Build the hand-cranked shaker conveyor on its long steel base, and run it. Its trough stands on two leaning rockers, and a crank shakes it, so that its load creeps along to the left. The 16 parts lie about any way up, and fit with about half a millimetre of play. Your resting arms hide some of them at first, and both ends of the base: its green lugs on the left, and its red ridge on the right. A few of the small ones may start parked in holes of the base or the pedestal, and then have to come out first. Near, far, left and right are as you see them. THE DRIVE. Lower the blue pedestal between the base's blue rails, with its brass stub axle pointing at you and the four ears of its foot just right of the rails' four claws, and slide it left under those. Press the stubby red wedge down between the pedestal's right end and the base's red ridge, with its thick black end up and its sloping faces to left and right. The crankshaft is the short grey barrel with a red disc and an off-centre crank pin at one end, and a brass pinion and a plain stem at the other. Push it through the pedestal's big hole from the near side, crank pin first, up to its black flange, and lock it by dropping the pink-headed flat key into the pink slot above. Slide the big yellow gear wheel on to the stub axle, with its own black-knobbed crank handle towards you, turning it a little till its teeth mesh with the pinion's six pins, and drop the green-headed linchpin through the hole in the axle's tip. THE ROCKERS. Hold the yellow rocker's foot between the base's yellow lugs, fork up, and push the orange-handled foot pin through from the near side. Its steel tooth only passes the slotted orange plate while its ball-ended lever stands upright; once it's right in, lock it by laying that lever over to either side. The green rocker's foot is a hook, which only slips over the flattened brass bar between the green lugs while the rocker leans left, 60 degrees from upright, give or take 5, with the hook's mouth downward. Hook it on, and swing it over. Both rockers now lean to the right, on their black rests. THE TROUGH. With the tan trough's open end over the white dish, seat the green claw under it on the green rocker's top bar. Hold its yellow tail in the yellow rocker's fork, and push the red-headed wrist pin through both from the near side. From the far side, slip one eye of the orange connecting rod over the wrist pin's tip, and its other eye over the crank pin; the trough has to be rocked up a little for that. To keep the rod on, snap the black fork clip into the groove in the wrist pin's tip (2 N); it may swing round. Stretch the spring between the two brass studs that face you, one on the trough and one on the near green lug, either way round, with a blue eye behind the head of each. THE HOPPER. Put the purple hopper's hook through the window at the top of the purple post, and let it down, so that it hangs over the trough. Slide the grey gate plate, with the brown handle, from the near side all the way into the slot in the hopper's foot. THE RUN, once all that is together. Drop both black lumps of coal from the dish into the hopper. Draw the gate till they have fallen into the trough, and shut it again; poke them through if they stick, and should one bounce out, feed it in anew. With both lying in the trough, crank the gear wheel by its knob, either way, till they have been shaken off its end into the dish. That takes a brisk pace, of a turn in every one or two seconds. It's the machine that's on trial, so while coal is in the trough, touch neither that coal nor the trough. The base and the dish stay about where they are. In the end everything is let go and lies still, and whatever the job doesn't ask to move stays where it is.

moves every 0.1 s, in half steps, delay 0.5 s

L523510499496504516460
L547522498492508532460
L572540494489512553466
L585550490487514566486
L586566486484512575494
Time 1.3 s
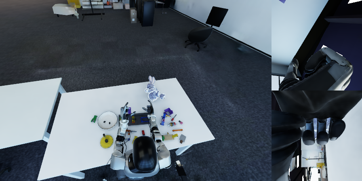C548 R527727407418474551448498415086e544718327 L494688374582461542445425538082e469731309

L580574483482510579500
L563584480481508581500
L550588480480504582500
L529590480478498581500
L516590479479494580500
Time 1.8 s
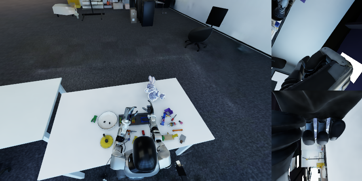C548 R527727407418474551448498415086e544718327 L509697373593498536479415549028e467731309

L494588478479488580500
L480586478477484579500
L459578475476476576500
L446572470477470574500
L431560464478466568500
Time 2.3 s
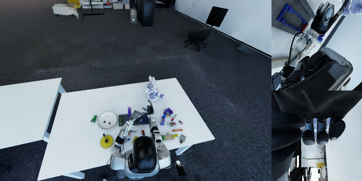C548 R527727407418474551448498415086e544718327 L519717368577558527532429563028e464730309

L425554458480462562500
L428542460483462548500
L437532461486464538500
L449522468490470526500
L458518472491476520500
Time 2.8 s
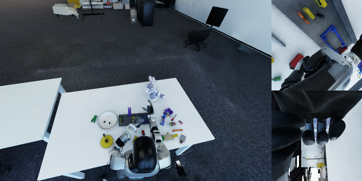C548 R527727407418474551448498415086e544718327 L512735361527594519553469579028e462730307

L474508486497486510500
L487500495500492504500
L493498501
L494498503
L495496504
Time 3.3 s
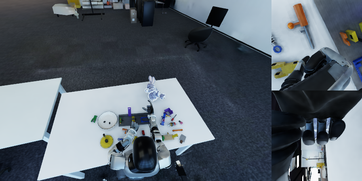C548 R527727407418474551448498415086e544718327 L500743352496600508539494592028e461732304

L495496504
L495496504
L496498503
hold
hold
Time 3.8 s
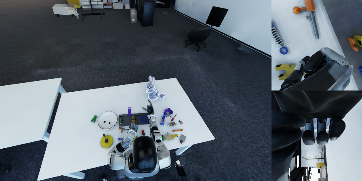C548 R527727407418474551448498415086e544718327 L499744351494600507537496593028e461732302

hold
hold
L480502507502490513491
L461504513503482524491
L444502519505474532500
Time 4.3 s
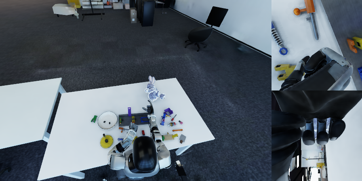C548 R527727407418474551448498415086e544718327 L498744352494599508536495593028e461732303

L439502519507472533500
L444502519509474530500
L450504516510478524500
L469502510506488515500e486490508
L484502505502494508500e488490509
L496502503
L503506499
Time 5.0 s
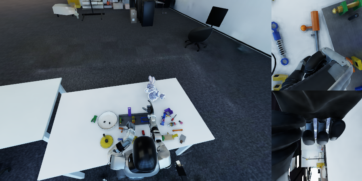C548 R527728407418474551448498415086e544718327 L488744355474596509520496598020e460731304

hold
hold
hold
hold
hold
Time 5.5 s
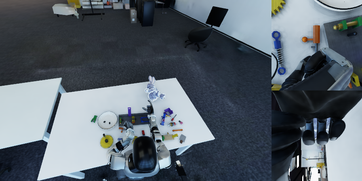C548 R527727407418474551448498415086e544718327 L484744356467594510515494599020e459730305

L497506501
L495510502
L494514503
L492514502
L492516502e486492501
